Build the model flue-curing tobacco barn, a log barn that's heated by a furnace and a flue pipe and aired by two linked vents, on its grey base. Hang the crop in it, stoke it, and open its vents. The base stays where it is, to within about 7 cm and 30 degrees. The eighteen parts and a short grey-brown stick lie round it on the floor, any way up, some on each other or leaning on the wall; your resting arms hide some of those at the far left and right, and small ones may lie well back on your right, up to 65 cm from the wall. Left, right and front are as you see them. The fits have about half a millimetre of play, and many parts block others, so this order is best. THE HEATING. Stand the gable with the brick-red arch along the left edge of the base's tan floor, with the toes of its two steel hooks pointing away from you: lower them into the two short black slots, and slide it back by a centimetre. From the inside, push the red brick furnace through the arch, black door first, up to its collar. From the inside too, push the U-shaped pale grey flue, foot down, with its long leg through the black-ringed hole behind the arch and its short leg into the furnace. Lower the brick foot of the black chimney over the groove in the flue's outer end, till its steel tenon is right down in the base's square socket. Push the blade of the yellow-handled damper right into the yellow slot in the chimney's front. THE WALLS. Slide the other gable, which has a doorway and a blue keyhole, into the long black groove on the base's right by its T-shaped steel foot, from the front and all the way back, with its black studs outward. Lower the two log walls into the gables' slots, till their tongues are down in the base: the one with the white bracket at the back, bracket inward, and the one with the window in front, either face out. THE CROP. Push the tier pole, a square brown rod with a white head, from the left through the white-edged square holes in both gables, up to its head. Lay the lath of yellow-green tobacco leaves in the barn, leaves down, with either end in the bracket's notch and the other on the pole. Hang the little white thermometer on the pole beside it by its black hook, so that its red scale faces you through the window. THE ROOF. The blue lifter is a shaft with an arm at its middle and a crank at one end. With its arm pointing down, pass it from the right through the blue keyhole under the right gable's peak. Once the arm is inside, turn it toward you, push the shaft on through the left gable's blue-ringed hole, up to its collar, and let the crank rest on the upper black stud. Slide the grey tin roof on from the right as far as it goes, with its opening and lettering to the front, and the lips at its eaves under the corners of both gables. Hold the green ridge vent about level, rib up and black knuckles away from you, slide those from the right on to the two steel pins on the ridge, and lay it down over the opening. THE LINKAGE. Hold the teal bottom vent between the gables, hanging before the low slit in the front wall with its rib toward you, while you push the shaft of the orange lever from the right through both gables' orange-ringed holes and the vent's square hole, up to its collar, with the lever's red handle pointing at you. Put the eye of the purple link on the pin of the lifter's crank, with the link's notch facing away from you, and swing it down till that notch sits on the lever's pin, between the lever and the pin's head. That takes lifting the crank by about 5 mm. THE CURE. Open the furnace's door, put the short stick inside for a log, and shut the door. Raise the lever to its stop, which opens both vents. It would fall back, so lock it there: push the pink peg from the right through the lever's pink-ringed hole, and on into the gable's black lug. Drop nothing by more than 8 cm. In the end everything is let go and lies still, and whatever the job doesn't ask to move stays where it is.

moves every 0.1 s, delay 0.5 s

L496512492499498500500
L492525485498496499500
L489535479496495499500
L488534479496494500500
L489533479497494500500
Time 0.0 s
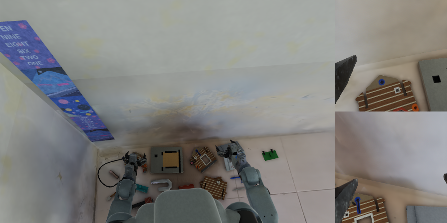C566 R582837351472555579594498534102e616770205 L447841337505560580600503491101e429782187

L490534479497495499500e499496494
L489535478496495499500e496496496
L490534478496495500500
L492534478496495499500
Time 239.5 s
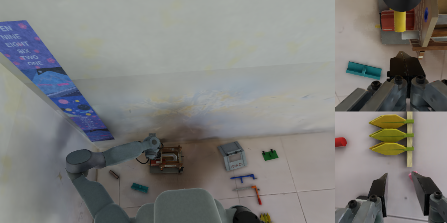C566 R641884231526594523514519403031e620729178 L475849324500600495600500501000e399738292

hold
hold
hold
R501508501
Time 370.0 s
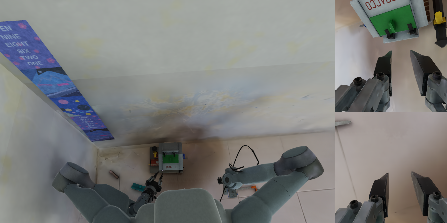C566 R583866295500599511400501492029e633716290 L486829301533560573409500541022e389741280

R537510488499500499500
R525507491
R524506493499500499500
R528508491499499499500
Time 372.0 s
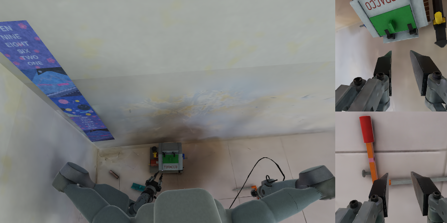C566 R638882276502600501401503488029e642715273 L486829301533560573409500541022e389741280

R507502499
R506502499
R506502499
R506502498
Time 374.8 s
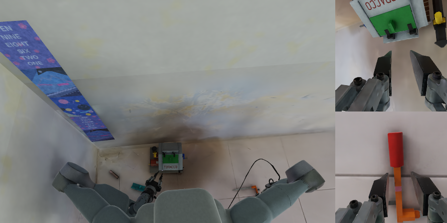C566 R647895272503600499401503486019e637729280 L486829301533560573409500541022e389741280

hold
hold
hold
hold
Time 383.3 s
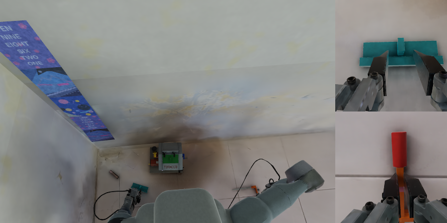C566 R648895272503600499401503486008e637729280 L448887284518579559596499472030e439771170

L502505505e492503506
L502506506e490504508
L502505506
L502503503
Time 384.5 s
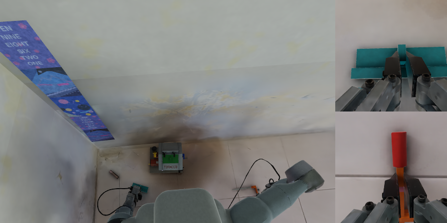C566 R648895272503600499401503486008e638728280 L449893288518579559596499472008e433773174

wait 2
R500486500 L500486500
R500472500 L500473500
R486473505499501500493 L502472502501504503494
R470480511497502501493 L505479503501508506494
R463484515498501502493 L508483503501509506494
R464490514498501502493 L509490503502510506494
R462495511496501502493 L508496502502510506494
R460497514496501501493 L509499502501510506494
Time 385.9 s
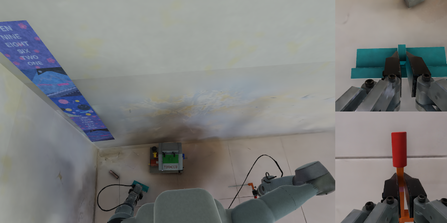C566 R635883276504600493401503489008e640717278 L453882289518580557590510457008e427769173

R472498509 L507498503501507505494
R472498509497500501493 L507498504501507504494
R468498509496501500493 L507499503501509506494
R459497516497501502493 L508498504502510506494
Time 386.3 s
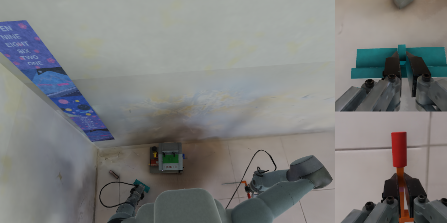C566 R624882281504599489401502490008e637717284 L455882290518581556583518447008e423769175

R472498508 L507498503501507504494
R474498508498500501493 L506499503501507504494
R468498508496501500493 L508499504502509506494
R459498514496500501493 L508499503501510506494
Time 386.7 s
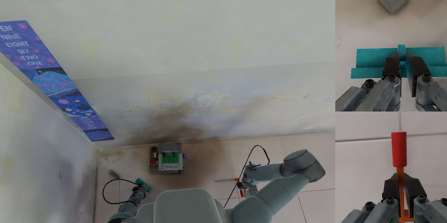C566 R612881285504599484400502492008e633719290 L457882291518582555574525438008e420770177

R472499510 L507498502501506504494
R475498510498501501493 L506498504501507504494
R470498510496502500493 L508499503501509506494
R462498515497501501493 L507498505502510507494
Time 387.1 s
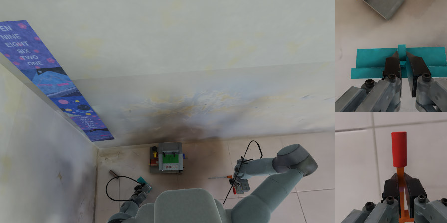C566 R601881288503598479400501494008e628720296 L460882291518582554564532431008e417770180

R474499511 L508499502501507504494
R476499509498500500493 L507499502501507504494
R469498510496501500493 L507499503501509506494
R460497515497501501493 L508499503501510506494
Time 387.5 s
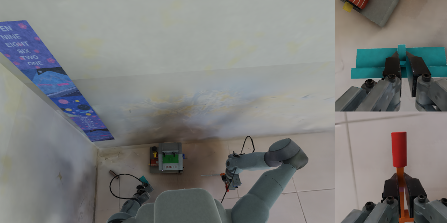C566 R589880292502597474400501495008e622722303 L462882292517583553553538424008e414771183

R475498511 L507499503501507504494
R475499509498500501493 L506499502501507504494e502503503
R470498510496501501493 L507499502501509506494e502504503
R462498515496501501493 L509499504501509506494
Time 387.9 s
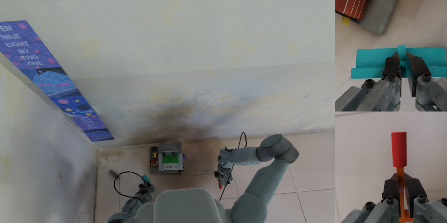C566 R578879296502595470400500496008e615725308 L465882293517583553541543419008e412772187

R475499511 L507498504501506504494
R489500505 L508499503501509506494
L510500503501514509494
L514499505502516510494e500507512
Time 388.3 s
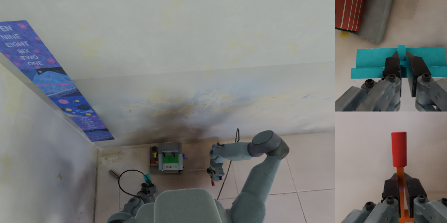C566 R566878300501594466400500498008e608727313 L468882293516584552527547416008e411773190

L513499506502516510494e503508510
L515501504502516509494
L513501505502516510494
L513503503501516511494
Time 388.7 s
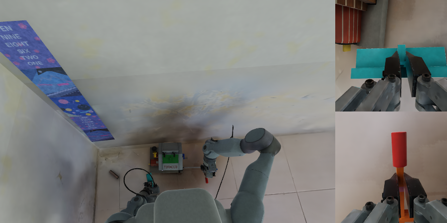C566 R560878303500593465400500498008e602728316 L471882295515585551510550414008e410775194

L513502504502516511494e505509512
L513502504502516511494e507509510
L513503503501515510494
L513503505501515510494
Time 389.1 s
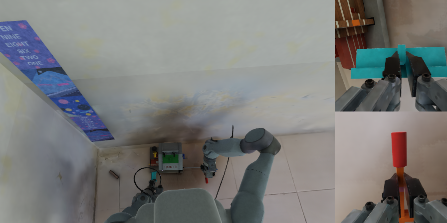C566 R560878303500593464400500498008e602728316 L476882297514585550481552417008e410778199

L513503505502516510494
L514503504502516510494
L512504503501516511494
Re496497503 L513503504501516511494
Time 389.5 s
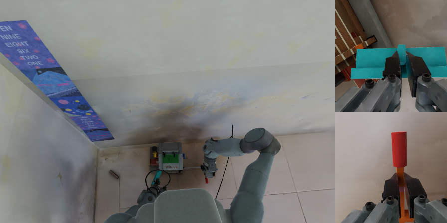C566 R560878303500593464400500498008e602728316 L481883298511586550454549426008e410781206

Re495497503 L513503504502516511493
R503500501 L513503504502516510494
L513504503502516510494
L511503505502515511494
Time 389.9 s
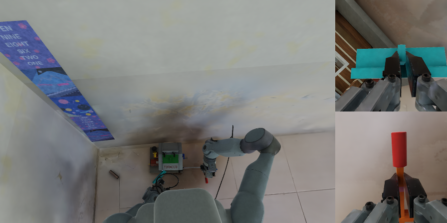C566 R560878303500593464400500498008e602728316 L486884300509586550431541440008e411784213

L512504503501515511494
L513503504502516511494
L512503504502516511494
L511503504501514510494
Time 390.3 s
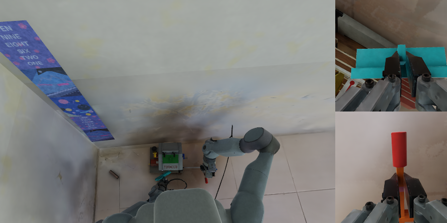C566 R560878303500593464400499498008e601728317 L491885302507586551414531460008e413787221

L508503504501512509494
L506502503501510507493
L503502501501505504494
L503501502501505504494
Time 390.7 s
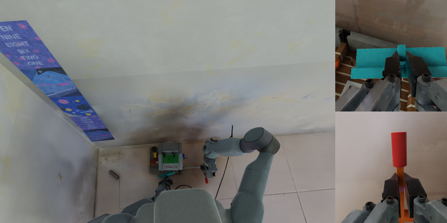C566 R560878303500593464400500498008e601727317 L496887303505586551403517482008e416789227

L505502502501508505494
L506502503501509506494
Re495497503 L505502502501507505494
Re495497503 L502501501500503503494
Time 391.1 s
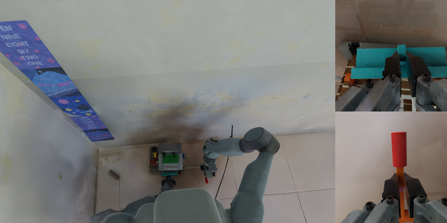C566 R560878303500593464400500498008e601727317 L499887304504585552400508495008e418790232

hold
hold
hold
hold
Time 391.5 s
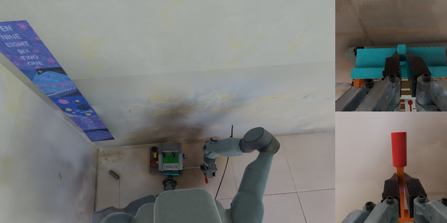C566 R560878303500593464400499499008e601727317 L501888305504585553400501507008e419791235

L499499501501500500494
L500499501502500500494
L500499503
L500501504
L500500507
L500500509
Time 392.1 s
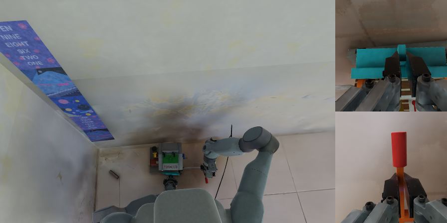C566 R560878303500593464400500498008e600727317 L501888305503585553400499507008e420791236

L500500509
L500500508
L498500505
L496499503
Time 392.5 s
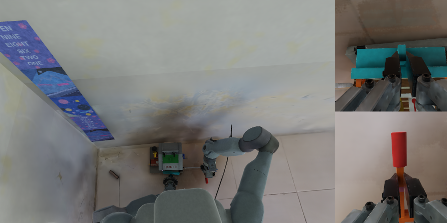C566 R560878303500593464400500498008e600727317 L501888307503584554400499507008e420791236

L497500503500497500494
L499499505500494500493
L501500505500493500494
L500501503500493500494
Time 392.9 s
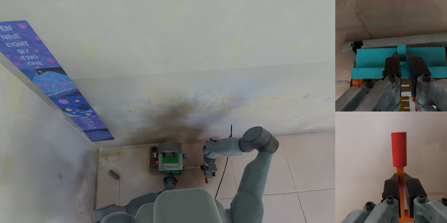C566 R560878303500593464400500498008e600727317 L501888310503584554400499507008e421791238

L499501503500496500494
L500501502
L500501503
L501500504
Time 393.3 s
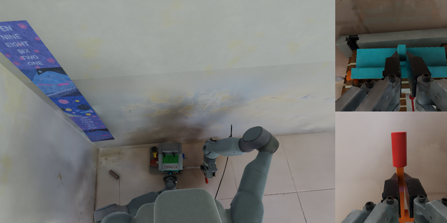C566 R560878303500593464400500498008e600727317 L501887312500584555400499501008e423792238

L500499504
L500500502
hold
hold
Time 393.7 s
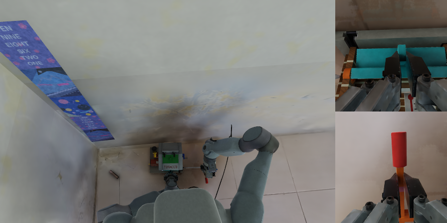C566 R560878303500593464400500498008e600727317 L501888312498584555400499498008e425793238

hold
hold
hold
hold
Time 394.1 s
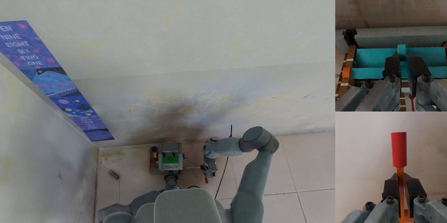C566 R560878303500593464400500498008e600727318 L501888313498584555400499498008e425793238

hold
R500500501
R497500501
R495500500
R493500500
R492500500
R491500500
R492500500
R493501500
R493501500
R493500499
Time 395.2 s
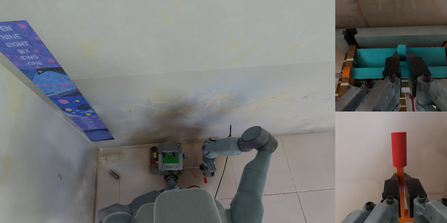C566 R558878303500593464400500498008e598727318 L501888313498584555400499498008e425793238

R492500500
R494500500
R497500500
hold
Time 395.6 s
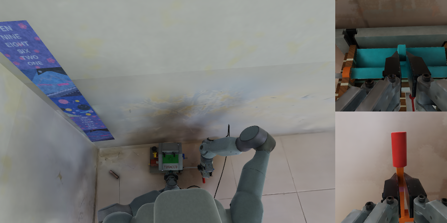C566 R555878303500593464400500498008e597727319 L501888313498584555400499498008e425793238

hold
R497500500
R494500500
R492500500
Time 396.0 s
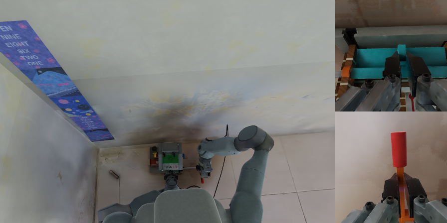C566 R553878303500593464400500498008e596728319 L501888313498584555400499497008e425793238

R492500500
R492500500
R492500500
R495500500
R498500500
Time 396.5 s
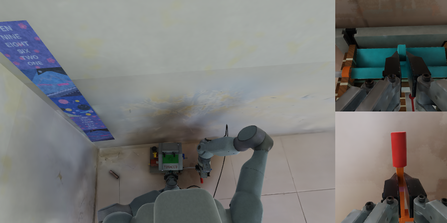C566 R551878303500593464400500498008e595728320 L501888313498584555400499497008e425793238

hold
hold
R492500500
R485500500
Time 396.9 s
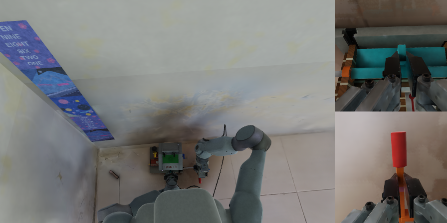C566 R549878303500593464400500498008e593729320 L501888313498584555400499497008e425793238

R482500500
R483500500
R484501500
R486500500
R489500500
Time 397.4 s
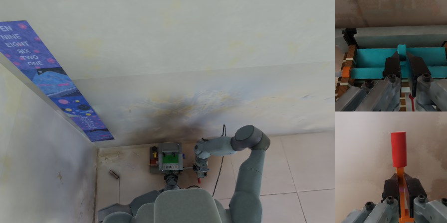C566 R546878303500593464400500498008e591729321 L501888313498584555400499497008e425793238

R494500500
R493500500
R491500500
R489500500
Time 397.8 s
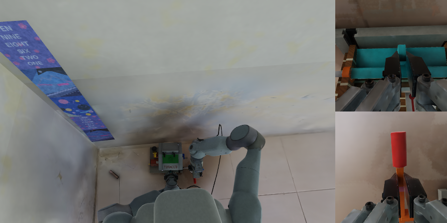C566 R539878302500593464400500498008e588731322 L501888313498584555400499497008e425793238

R491500500
R494500500
R497500500
hold
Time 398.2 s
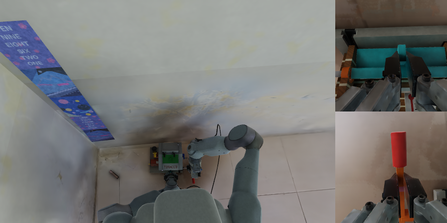C566 R537878302501593464400500498008e586731322 L501888313498584555400499497008e425793238

hold
hold
L499500500500500500516
L499500500500500500516
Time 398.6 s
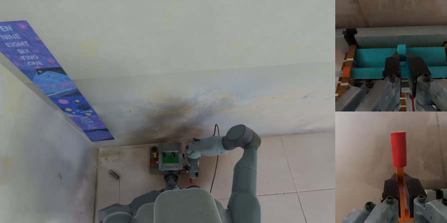C566 R534878302500593464400499498008e584732322 L501888313498584555400499498008e425793238

L499500500500500500513
hold
hold
hold
hold
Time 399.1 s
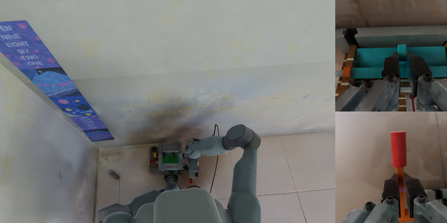C566 R534878302500593464400500498008e584732322 L501888313498584555400499498019e425793238

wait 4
L501489493
L501479486
L492478484
L483482485
L484490491
L487495496
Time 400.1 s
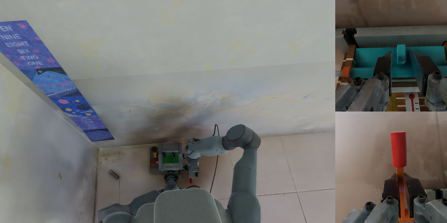C566 R534878302500593464400500498008e584732322 L500886313497584555400499497022e423792237

L484498499
L481500499
L486499499
L489499500
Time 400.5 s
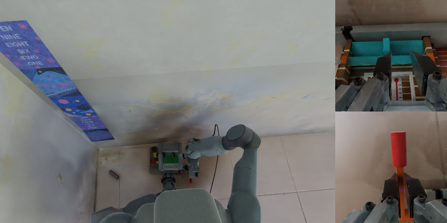C566 R534878302500593464400500498008e584732322 L495880307498584555400499498022e417790234

L491500500
L493499500
L493500499
L493500500
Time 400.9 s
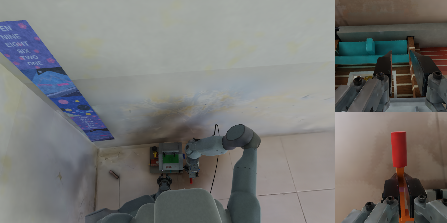C566 R534878302500593464400500498008e584732322 L489879306498584555400499498022e412787232

L492500500
L495499500
hold
hold
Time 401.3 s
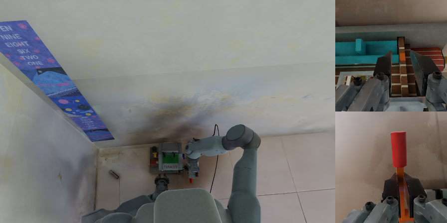C566 R534878302500593464400500498008e584732322 L486879306498584555400499498022e409785232

hold
hold
R494500500501500501493
R488500500
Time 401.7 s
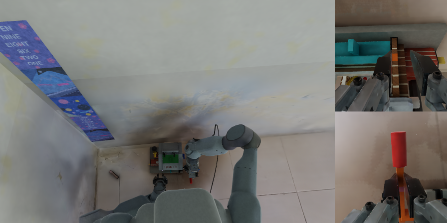C566 R534878302500593464400500498008e584732322 L484879306498584555400499498022e408784231

R483499500
R484499500
R490500501501500500493
R493500501
R493500500e502507497
R491500500e503509497
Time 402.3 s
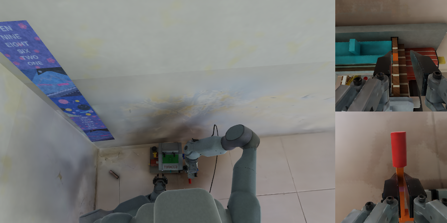C566 R531878302500594465400499498008e582732323 L484879306498584555400499498022e408784231

R491500500
R492500501
R492500501
R494500501
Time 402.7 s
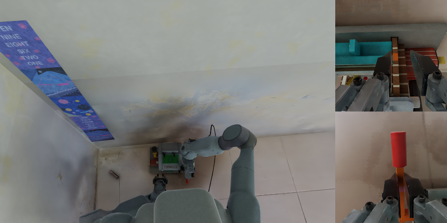C566 R527878302500594466400499498008e580734323 L484879306498584555400499498022e408784231

R497500501
Re503503498
Re504503498
hold
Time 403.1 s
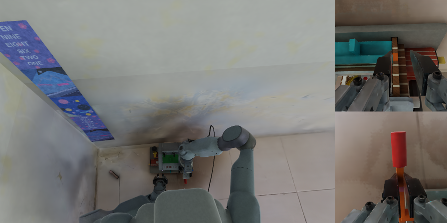C566 R524878302500594466400499498008e580736322 L484879306498584555400499498022e408784231

hold
hold
R498499501
R495499501
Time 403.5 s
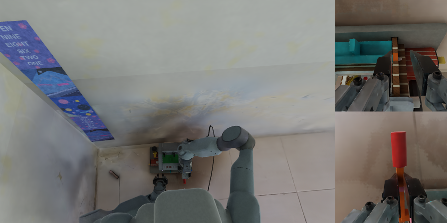C566 R524878302500594466400499498008e580736322 L484879306498584555400499498022e408784231

R495500500
R497500500
R497500500
R497500500
R497500500
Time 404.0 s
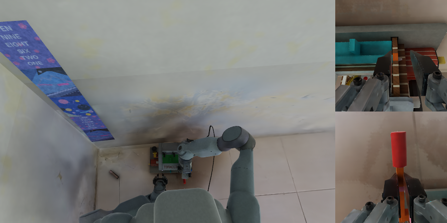C566 R523878302500594466400499498008e580737322 L484879306498584555400499498022e408784231

R497500500
R497499501
R498499501
R498499501
R498499501
R498499500
R498499500
R498500501
hold
R499503500506501500493
R500506499513501501493
R500508499515500502493
R500508499515499501493
R500504500509499500493
R500504500508499501493e505508496
R500506501511500501493e505512495
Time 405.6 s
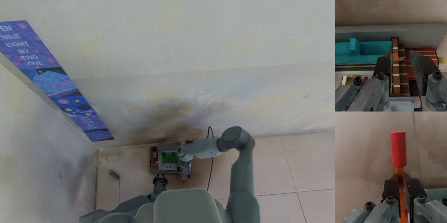C566 R523879302500597474400500499008e580737322 L484879306498584555400499498022e408784231

R499505500510500501493
R500505501510500500493
R500506501512499500493
R500505501510499501493
